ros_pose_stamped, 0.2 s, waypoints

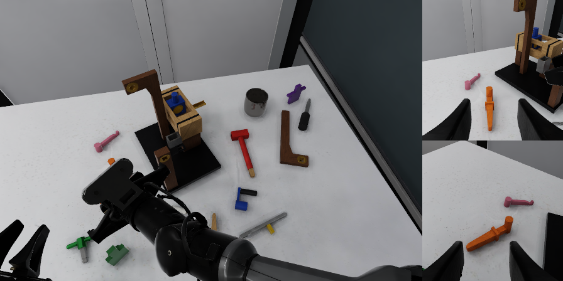R 324 92 193, 70 55 -46, 64 -76 6, 35. L 249 220 219, 93 -31 -20, -32 -95 0, 40. Camera 81 -54 646, 57 -9 -81, -16 -99 0
right_pose: {position: {x: 0.3240, y: 0.0917, z: 0.1927}, orientation: {x: -0.797, y: -0.308, z: -0.497, w: 0.153}}
right_gripper: {position: 0.0347}
left_pose: {position: {x: 0.2489, y: 0.2200, z: 0.2194}, orientation: {x: 0.765, y: -0.125, z: 0.623, w: 0.099}}
left_gripper: {position: 0.0395}

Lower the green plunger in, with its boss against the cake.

right_pose: {position: {x: 0.2746, y: 0.0999, z: 0.1627}, orientation: {x: -0.822, y: -0.299, z: -0.462, w: 0.145}}
right_gripper: {position: 0.0358}
left_pose: {position: {x: 0.2498, y: 0.2204, z: 0.2201}, orientation: {x: 0.766, y: -0.123, z: 0.623, w: 0.100}}
left_gripper: {position: 0.0387}
